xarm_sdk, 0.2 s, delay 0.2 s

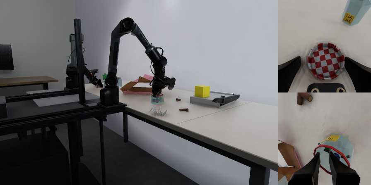R 288 -330 46, 34 43 -83, -70 -48 -53, 20. L 275 465 22, 69 7 -72, 9 -100 -1, 98. Camera -471 -1174 271, 58 79 -18, 80 -60 -1
right.set_servo_cartesian([288.4, -329.9, 45.7, -147.5, 8.1, -50.4])
right.set_gripper_position(171)
left.set_servo_cartesian([275.2, 464.8, 21.7, -179.4, -44.0, 4.6])
left.set_gripper_position(838)

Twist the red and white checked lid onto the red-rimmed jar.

left.set_servo_cartesian([284.8, 458.8, 21.6, -179.9, -45.2, 3.7])
left.set_gripper_position(850)
